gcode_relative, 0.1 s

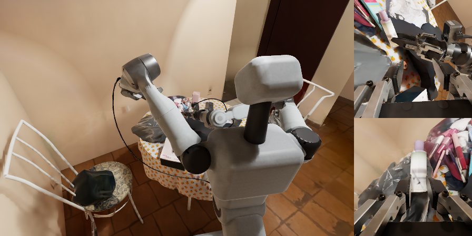R 530 172 138, 74 53 -41, 35 -83 -44, 25. L 475 230 216, 4 -77 -63, -49 -57 66, 45. Camera -443 329 821, 80 -11 -59, -13 -99 -1

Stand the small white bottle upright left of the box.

T1 G91 G1 X-9.3 Y-0.2 Z5.3 A0.2 B-2.4 C0.5 S0.0
T2 G91 G1 X4.4 Y-1.9 Z1.8 A-0.6 B0.1 C-0.6 S46.0
